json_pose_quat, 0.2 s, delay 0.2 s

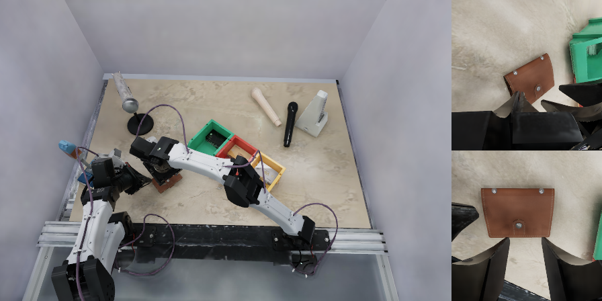R 209 176 57, 25 20 -95, 67 -74 2, 47. L 197 257 51, 66 -29 -70, 35 -71 62, 0. Camera -164 -41 950, 48 1 -88, 2 -100 1
{"right": {"position": [0.209, 0.176, 0.057], "rotation": [0.050, -0.920, -0.358, -0.155], "gripper": 0.047}, "left": {"position": [0.197, 0.257, 0.051], "rotation": [0.258, 0.876, 0.284, 0.292], "gripper": 0.000}}

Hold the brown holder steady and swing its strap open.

{"right": {"position": [0.207, 0.177, 0.062], "rotation": [0.056, -0.918, -0.358, -0.159], "gripper": 0.046}, "left": {"position": [0.203, 0.250, 0.030], "rotation": [0.266, 0.876, 0.272, 0.296]}}
